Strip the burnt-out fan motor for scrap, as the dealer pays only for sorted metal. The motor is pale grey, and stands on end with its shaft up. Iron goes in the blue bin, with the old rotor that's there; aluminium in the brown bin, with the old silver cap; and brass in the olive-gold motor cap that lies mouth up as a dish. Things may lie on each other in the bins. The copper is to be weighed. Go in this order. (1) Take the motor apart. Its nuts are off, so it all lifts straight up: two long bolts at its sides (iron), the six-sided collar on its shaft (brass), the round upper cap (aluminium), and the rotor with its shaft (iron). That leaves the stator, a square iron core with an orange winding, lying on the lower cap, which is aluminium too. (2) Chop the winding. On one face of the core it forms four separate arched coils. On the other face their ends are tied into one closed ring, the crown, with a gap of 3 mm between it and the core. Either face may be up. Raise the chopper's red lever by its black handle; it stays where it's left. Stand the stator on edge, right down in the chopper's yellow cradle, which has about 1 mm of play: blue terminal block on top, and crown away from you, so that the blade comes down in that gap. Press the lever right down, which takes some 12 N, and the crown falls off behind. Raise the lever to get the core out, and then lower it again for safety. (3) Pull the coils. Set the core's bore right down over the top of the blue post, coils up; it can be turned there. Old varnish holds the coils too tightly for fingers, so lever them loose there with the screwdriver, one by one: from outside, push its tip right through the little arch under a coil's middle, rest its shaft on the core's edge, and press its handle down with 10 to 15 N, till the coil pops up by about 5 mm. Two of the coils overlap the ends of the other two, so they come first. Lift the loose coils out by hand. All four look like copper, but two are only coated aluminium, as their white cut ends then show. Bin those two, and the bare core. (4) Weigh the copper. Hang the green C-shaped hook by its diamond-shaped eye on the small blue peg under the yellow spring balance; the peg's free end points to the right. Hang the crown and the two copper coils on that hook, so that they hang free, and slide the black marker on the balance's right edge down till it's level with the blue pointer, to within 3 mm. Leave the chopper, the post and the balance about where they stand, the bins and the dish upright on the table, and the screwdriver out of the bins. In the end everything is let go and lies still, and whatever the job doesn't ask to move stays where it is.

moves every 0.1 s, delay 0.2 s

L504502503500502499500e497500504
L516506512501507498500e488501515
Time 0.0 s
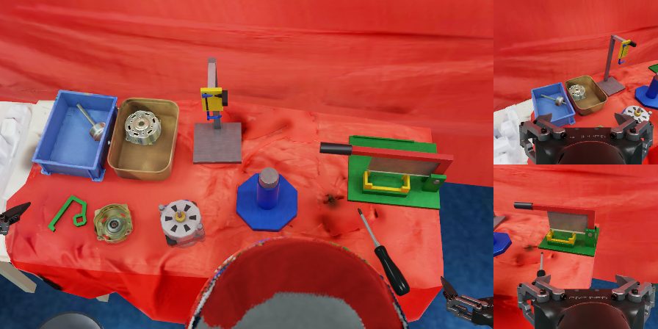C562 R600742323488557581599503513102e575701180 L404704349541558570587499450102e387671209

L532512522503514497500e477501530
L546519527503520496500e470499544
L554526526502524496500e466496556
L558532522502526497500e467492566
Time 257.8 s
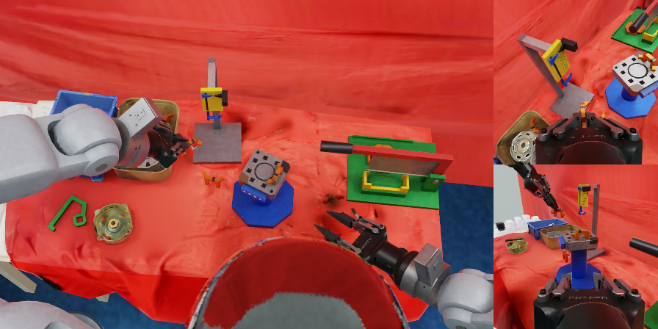C562 R536745350430533564567500574035e643651280 L474732384541580545554518418008e378627304

L499499502
L499499502
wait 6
L499500505e501500502
L496502517502502500493e503500506
L490505532504505501493e506500511
L483509543504506502493e509501516
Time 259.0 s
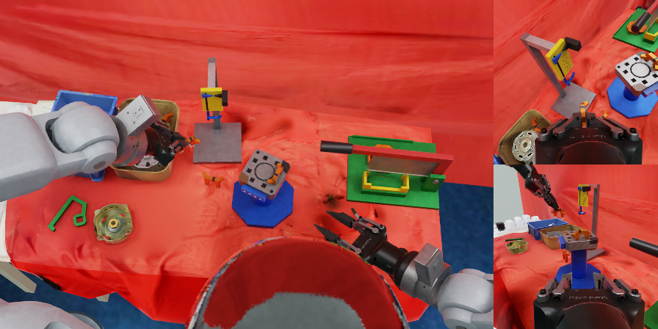C562 R536745350430533564567500574035e643651280 L474731387542579545553519417008e379627306

L476512549505508503493e511502519
L470516549504511505493e513504521
L464521544502512507493e514506522
L460523539502513509493e514508522
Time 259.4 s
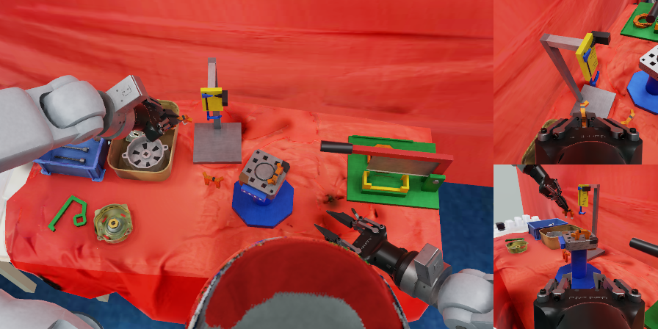C562 R536745350430533564567500574035e643651280 L466736404546578543539526411008e383628312

L458524529500513510493e513509520
L461522521499511510493e512509517
L468517515499508509493e509507513
L480511508499505505493e506505508
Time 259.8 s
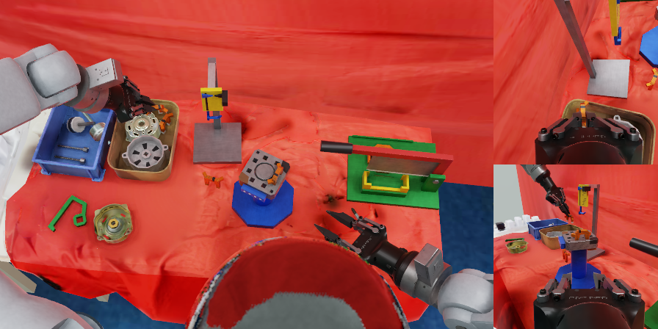C562 R536745350430533564567500574035e643651280 L451746415543584534516530406008e387631320

L492504504e503502504
L498502501
L501502499
L501502499
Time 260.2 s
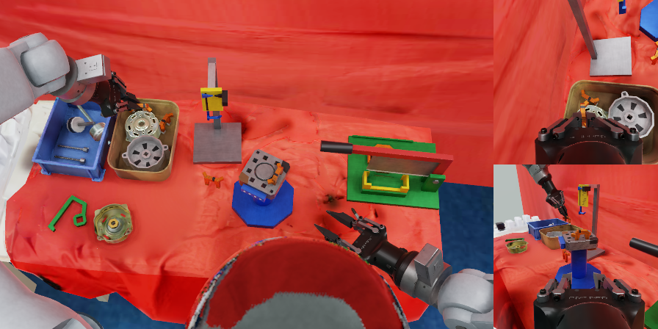C562 R536745350430533564567500574035e643651280 L445748417540586532511530405008e389632322

L501502499
L501502499
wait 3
L500511500
L500523500
L499523499
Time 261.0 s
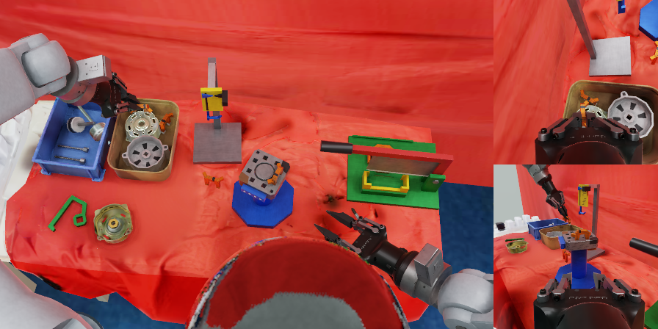C562 R536745350430533564567500574035e643651280 L446750417540586532510530405008e390633323

L500517500
L501507502500500500515
L500502500500500500515
L500498502500500500512
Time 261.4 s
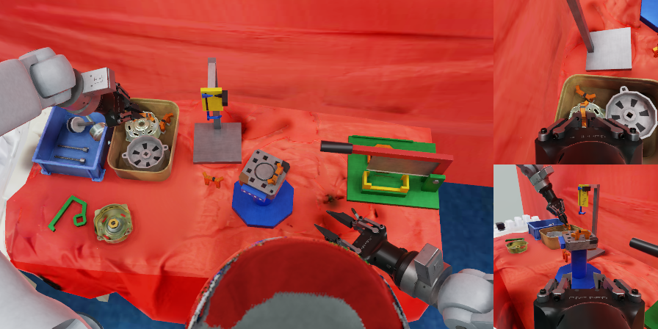C562 R536745350430533564567500574035e643651280 L446758416540586531510529405009e391636326

hold
hold
hold
hold
